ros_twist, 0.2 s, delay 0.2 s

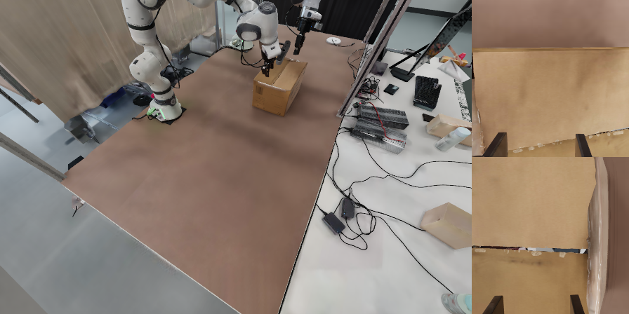R 512 -172 257, 2 35 -94, 0 -94 -35, 57. L 582 85 265, 1 -38 -93, 1 -93 38, 57. Camera 846 -1152 849, -29 50 -82, 87 49 -1

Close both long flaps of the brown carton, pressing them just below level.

right_twist: {linear: {x: 0.001, y: -0.098, z: 0.085}, angular: {x: 0.19, y: 0.01, z: -0.03}}
right_gripper: {position: 0.080}
left_twist: {linear: {x: -0.072, y: 0.097, z: 0.082}, angular: {x: -0.18, y: -0.01, z: 0.00}}
left_gripper: {position: 0.080}
